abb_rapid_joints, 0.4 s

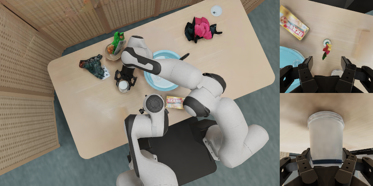R joints 19 60 14 -72 38 101 5, 487 217 69, -64 51 -57, -63 -78 1, 63. L joints -5 -30 -20 -159 -13 130 104, 323 100 228, 0 0 -100, -27 96 0, 60. Camera 325 154 1329, 7 -2 -100, -32 -95 -1
T_ROB_R: MoveAbsJ [18.6,59.6,14.1,-71.7,38.3,101.1,4.9], vmax, fine, tool0;
T_ROB_R: g_MoveTo 63.3;
T_ROB_L: MoveAbsJ [-5.5,-29.8,-20.4,-158.6,-12.8,129.6,104.2], vmax, fine, tool0;
T_ROB_L: g_MoveTo 60.1;

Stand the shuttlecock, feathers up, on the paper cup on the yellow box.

T_ROB_R: MoveAbsJ [17.5,50.0,14.6,-79.0,39.4,99.9,6.4], vmax, fine, tool0;
T_ROB_L: g_MoveTo 60.0;
